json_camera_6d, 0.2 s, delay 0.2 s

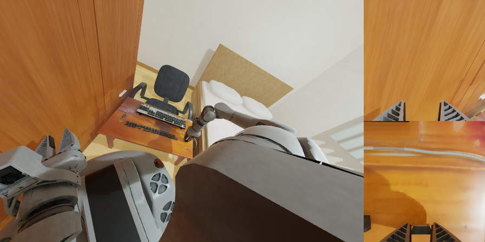R 34 159 844, -39 62 68, 92 33 23, 21. L -390 48 323, -65 -48 59, 76 -48 44, 35. Base. Head -43 54. Camera 687, 40 -62 -67
{"right": {"position": [0.034, 0.159, 0.844], "rotation": [0.077, -0.711, 0.699, 0.917, 0.325, 0.229], "gripper": 0.021}, "left": {"position": [-0.390, 0.048, 0.323], "rotation": [-0.072, -0.738, -0.671, 0.759, -0.477, 0.443], "gripper": 0.035}, "base": [0.000, 0.000, 0.000], "head": [-0.756, 0.949]}

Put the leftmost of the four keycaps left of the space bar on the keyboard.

{"right": {"position": [0.039, 0.152, 0.840], "rotation": [0.161, -0.824, 0.544, 0.918, 0.328, 0.225], "gripper": 0.018}, "left": {"position": [-0.390, 0.049, 0.323], "rotation": [-0.072, -0.738, -0.671, 0.759, -0.477, 0.443], "gripper": 0.036}, "base": [0.000, 0.000, 0.000], "head": [-0.756, 0.948]}
